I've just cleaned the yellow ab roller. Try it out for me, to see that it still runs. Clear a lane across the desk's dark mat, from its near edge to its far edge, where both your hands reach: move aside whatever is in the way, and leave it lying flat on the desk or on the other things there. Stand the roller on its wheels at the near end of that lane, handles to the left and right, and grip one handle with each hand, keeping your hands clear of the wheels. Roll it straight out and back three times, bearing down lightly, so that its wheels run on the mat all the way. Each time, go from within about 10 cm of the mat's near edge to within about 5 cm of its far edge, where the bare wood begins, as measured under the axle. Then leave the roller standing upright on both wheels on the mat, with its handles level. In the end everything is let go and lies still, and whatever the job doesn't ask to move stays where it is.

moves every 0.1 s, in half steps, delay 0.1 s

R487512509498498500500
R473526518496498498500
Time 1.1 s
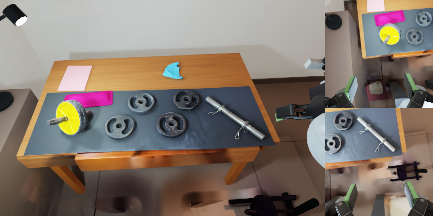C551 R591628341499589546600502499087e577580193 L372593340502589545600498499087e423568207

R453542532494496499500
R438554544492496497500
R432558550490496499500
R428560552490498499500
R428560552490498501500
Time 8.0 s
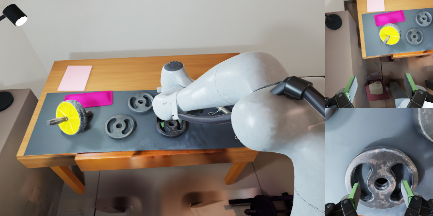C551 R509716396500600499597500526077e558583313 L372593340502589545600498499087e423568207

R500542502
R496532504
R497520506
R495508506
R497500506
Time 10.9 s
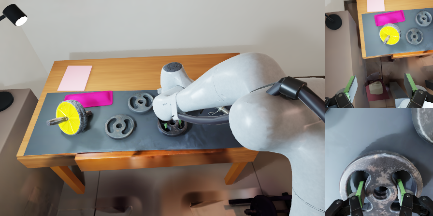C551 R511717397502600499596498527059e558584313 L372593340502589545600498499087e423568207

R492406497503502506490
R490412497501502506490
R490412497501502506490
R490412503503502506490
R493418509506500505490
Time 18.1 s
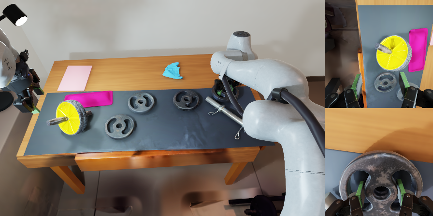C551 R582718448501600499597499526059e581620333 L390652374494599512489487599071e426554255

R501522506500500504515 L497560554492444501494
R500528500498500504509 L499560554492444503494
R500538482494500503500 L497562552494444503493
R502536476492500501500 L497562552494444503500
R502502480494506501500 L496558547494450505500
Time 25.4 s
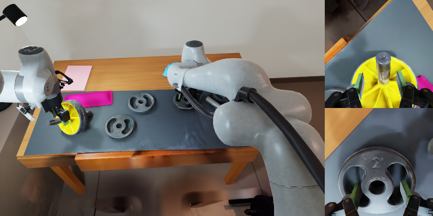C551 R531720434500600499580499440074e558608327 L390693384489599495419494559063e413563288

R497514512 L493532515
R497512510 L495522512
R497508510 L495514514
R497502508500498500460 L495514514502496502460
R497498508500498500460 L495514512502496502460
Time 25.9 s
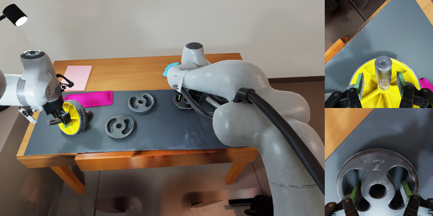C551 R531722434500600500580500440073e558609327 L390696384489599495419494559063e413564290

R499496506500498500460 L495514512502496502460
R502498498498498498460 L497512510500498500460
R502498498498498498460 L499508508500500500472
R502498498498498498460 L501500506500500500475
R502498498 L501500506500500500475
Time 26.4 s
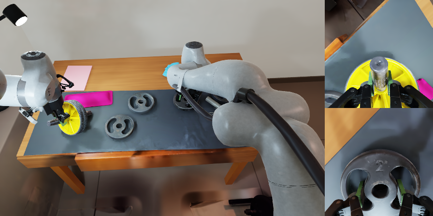C551 R530721435500600500580501440060e558609327 L389697385488599496419493558025e412565291

R502498498 L501500506500500500475
R502498498 L501500506
R502498498 L501500506
R502498498 L501500506
L501500506
R502482498 L501484506
R502468498 L501466506
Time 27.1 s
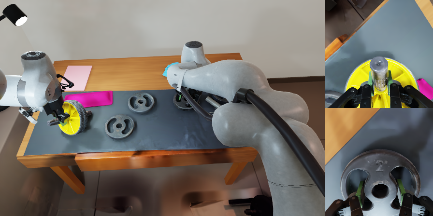C551 R530721435500600500580500441060e558610328 L389697385488599496419493558025e412565291

R502450498 L501446506
R502432498 L501424506
R502412498 L500412502
R502394498 L504402498
R500390502 L505418494
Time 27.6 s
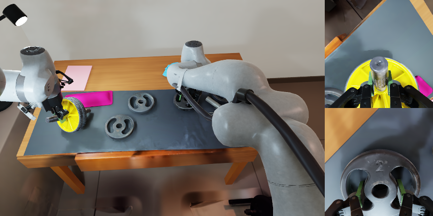C551 R531720434500600498581498441060e558610328 L388693387487599495419492557025e413564290

R499386508506500501490 L509436489
R497382512508502501490 L511454489
R497382512510502501490 L511464489499500494490
R497384512508502501490 L511466489499500494490
R497392510508502501490 L511466489499500494490
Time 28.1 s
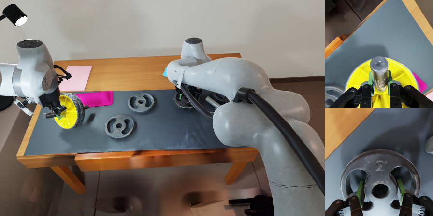C551 R531717434501600496581497442060e558609327 L388687387486599495418491557025e414563287

R499398508508502501490 L509468491
R499404510508502501490 L505474494
R499406510508502501490 L504484496
R499408510508502501490 L502496496
R497408510508502501490 L502506496
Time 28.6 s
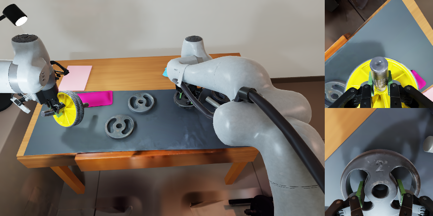C551 R531715434501600496581497441060e558607327 L389682386488599495418493557025e415561285

R497410510508502501490 L502510496
R497416510508502501490 L500510496
R497428510508502501490 L500508500
R497442508508502501490 L500506502
R497462508506502501490 L498504504
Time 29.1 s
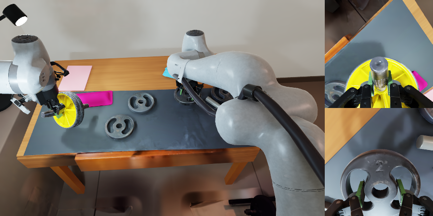C551 R531707434500600497581498441060e558603325 L389683385488599495418493557025e415561284

R497482508 L499502506
R497500508 L499502506
R497510508 L499502506
R497512510 L498502504
R497510512 L498502504
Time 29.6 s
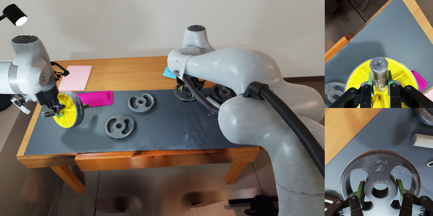C551 R531703433500600499581499441060e559600323 L389683385488599495418493557025e415561284

R497506512 L498504502
R497502512 L498504502
R497500510
R497498508
R497498508
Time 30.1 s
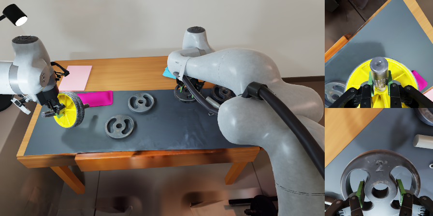C551 R531704434500600500580500441060e558600324 L389683385488599495418493557025e415561285

R498498504
hold
hold
R502500496
R502500496
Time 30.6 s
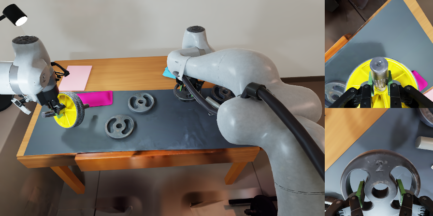C551 R530704435500600500581500441060e558601324 L389684385488599495418493557025e415562285

R502500496
hold
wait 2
R520498504 L522498500502506500490
R543498510 L546498500502512500490
R570498518 L574498498502518500490
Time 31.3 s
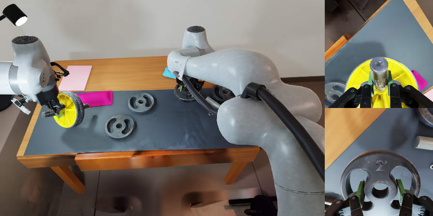C551 R531704435500600500580500440060e559601324 L390683386488599496419493558025e415561285

R590500524 L598500492502522500490
R601500527 L607500487502524500490
R574502522 L581498481502518500490
R570502522500494502490 L576494477502518500490
R566502520500494504490 L576490475502518500490
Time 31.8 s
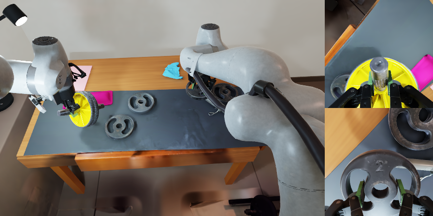C551 R547704439502600500579499439060e564602326 L405685388489599498426493567025e418561285

R572502524500494504490 L590490476504522500490
R560502519500494504490 L578490477504518500490
R568502522500494504490 L582492477504518502490
R572504524498494504490 L584492475502520502490
R581504527498494504490 L592492476502522502490
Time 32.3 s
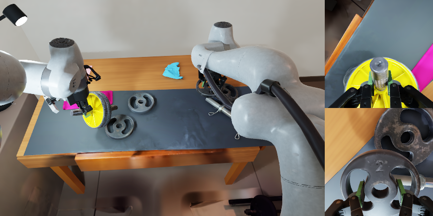C551 R560703442502600500579498439060e569604327 L419685387489599501434492575025e421560283

R564504525500494504490 L574492477502518502490
R567506526501494506490 L576492477504520502490
R569508526501494506490 L578492477504520502490
R575508528501494506490 L586492478504522504490
R560508525501494506490 L570492478504518504490
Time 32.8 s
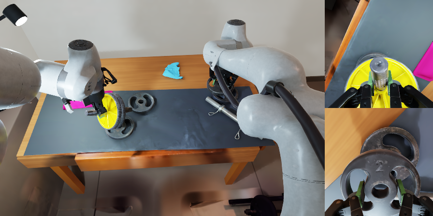C551 R574703446503600499579497439060e574608329 L435685387490599503443492582025e424560283

R542522520501494506490 L573492480504520504490
R523536516501494506490 L575492479505520506490
R509548511501494506490 L583494481505522506490
R501544508501494506490 L567494482505520506490
R499538508503496506490 L569496484505520506490
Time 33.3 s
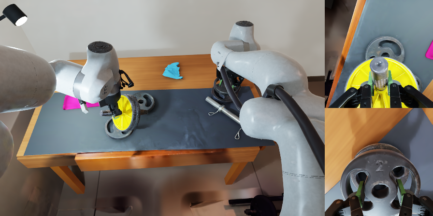C551 R582707448503600499579497439060e577614331 L451685385492600505453491588025e428560283

R499532510503496506490 L571496488507520507490
R499526510505496506490 L580498491507522507490
R499520510505496506490 L568498492505518508490
R499518510505496506490 L574500494505518506490
R499518508503496506490 L578502499505518506490
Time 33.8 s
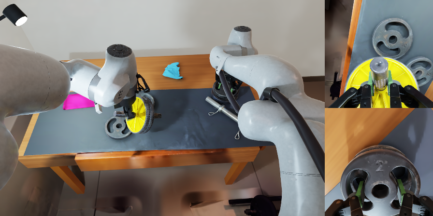C551 R582713448503600498579497439060e577618332 L465684383492599508465489593025e430560282

R499518506503496506490 L589502504506520505490
R499516508503496506490 L575504508505514506490
R499512508503496506490 L581506507505514506490
R499510508503496506490 L583506507505516506490
R499506508503496506490 L593506506505518506490
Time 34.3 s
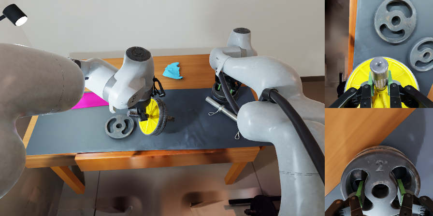C551 R582714448503600498579497439060e577619332 L478684382492599511477487596025e433561284

R499506506503496506490 L577504505505514506490
R498506504503496506515 L581504505505514506490
R500506504503496506515 L583504505505514508490
R502504504502498504515 L593504506505516508490
R502508498500498504509 L577504503503512508490
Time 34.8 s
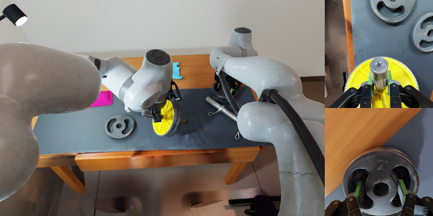C551 R582712450501600501580500440070e578619333 L493684382493599515489485598025e437563287

R500538478494500503500 L581504503503512508490
R497562470490500501500 L583504505505514510490
R496562472492500501500 L591502506505516510490
R495544484 L577502503505512508490
R496504498 L581512503505514506490
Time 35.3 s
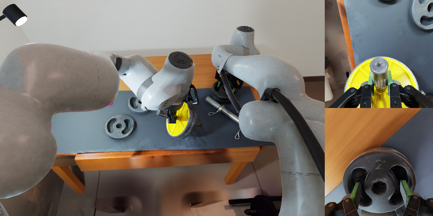C551 R583714449500600499581500441074e578618332 L508684382493598517500483599025e441566292

R495468506 L581522505506516501490
R497450508 L577526505506516501490
R497422506504504500500 L551538506505510492490
R496402502504510502500 L525548506505506484490
R496390498502514502500 L501554508504502480490
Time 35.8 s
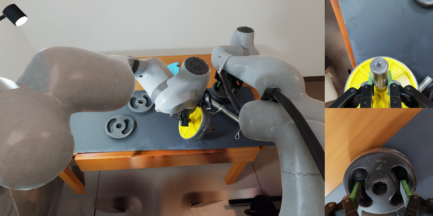C551 R583711450500600501581501441074e578617332 L521688381497598519509481598025e445570296

R497384486502520502500 L478550502504502474490
R498382480502526502500 L467542495503502470490
R498386474502528502500 L465530487503502468490
R492400451502532504500 L466524481501502466490
R486412429504534504500 L470518477501502464490
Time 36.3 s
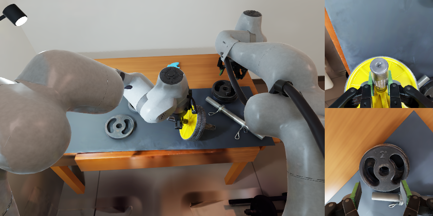C551 R581693451497600505574506433074e578606328 L518696385515596522505477597025e440572300

R480424413504536504500 L474516474501502464490
R475442394506534503500 L476520474501502464490
R472456382504532504500 L480524476501502464490
R471466376504532504500 L486528477501502464490
R473474372504532504495 L494526478499502468490
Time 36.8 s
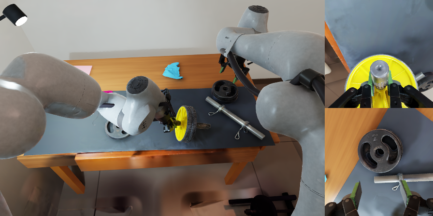C551 R577683439495599510561511422074e576586317 L511699384535591523500476597025e429572303

R473478376506530503495 L502522480500502472490
R471480378506528503495 L508518479498502474490
R472482380506528505500 L512516475498502482490
R470480382508528505500 L518512472497502488490
R470478384508528505500 L520510470497504492490
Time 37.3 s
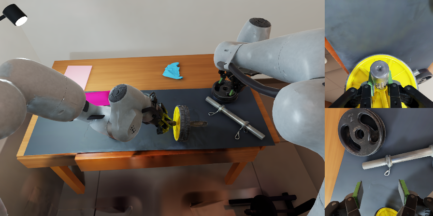C551 R571683420494599513548514413069e574571302 L507702385548585524496475597025e417578309

R470478386508528505500 L523508466498504496490
R468478386509528507500 L523508466498504496490
R468476388509528507500 L523508466498504496490
R468480390509528507495 L521510466496504496490
R469482392509528509495 L519512468496504498490
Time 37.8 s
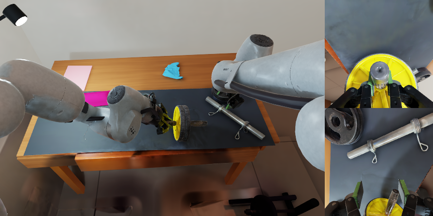C551 R565683402493598518534519408068e573562288 L508701385549583525495474596025e416578309

R467484394509528509495 L514514475494504499490
R468494404509528511500 L512516477
R469500418509528509500 L510516477
R470504434509526509500 L510516479
R473502448509522509500 L508518481
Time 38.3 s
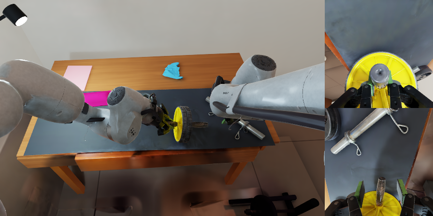C551 R561686385492597522518523405063e574557276 L509701384550583525495474596025e416578309

R475498462507518507500 L509518483
R480498480507514507500 L509518483
R483496491506512505500 L509518483
R486496501506510505500 L509518483
R486498505504510504500 L509518483
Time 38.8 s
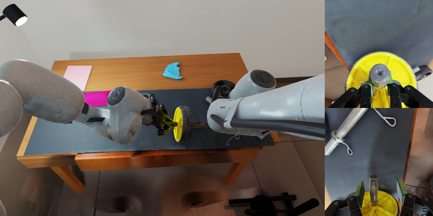C551 R558690379491596525510526404063e574557273 L509701384550583525495474596025e416578309

R485500507504510504500 L509518483
R485504509504510504500 L509518483
R483504512504508504500 L509518483
R485502511502506504500 L509518483
R485500513502504504500 L507518483
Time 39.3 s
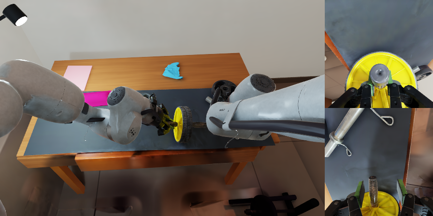C551 R558692378491596526506527404063e573557273 L509701384550583525496474596025e416578309

R487496513 L507518483
R487492515 L507518483
R487492515 L507518483
R489490515 L507518483
R489492513 L507518483
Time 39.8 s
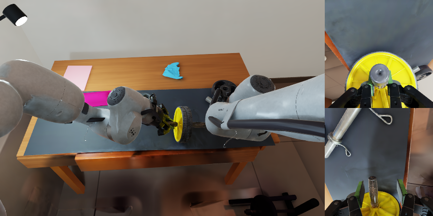C551 R557692378490596527504527404063e573557274 L509701384550583525496474596025e416578309

R493494511 L507518483
R497496508 L507518483
R499498506 L507518483
L507518483
L507518483
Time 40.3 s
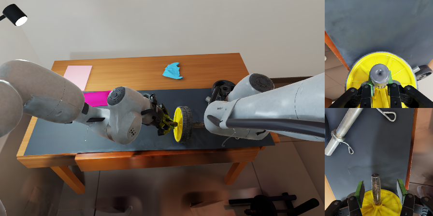C551 R556691380490595528504528404063e573557274 L509701384550583525496474596025e416578309

L507518483
L507518483
L507518483
L507518483
L507518483
L501520486495504494490
L495520490497506486490
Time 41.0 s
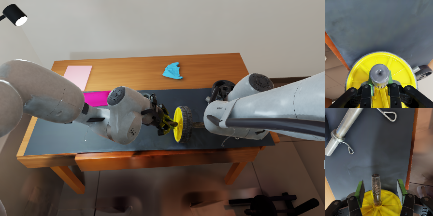C551 R556691380490596528504528404063e573557275 L509701383550583525496474596025e414579310

L488522495498508476490
L478524506501510468490
L477522512503510466490
L475520514503508466490
L483516512502506476490
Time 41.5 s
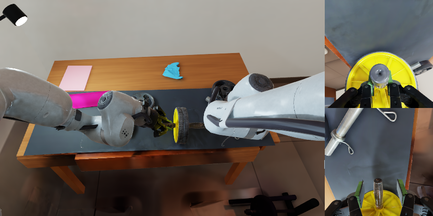C551 R556691380490596528504528404063e573557275 L507702383561576522497474597025e402587313

L489510509503504486490
L495506508501502494490
L497504506
L498504504502502502537
L498504504502502502537
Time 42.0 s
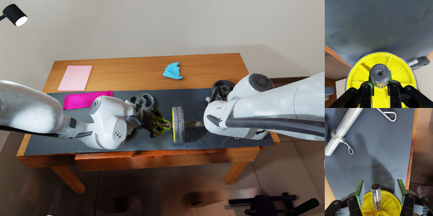C551 R556691380490596528504528404063e573557275 L505703384568570522495474596025e391596315

L498504504502502502537
L496506504500500502527
L496506504498500502513
L496508502
L498508500
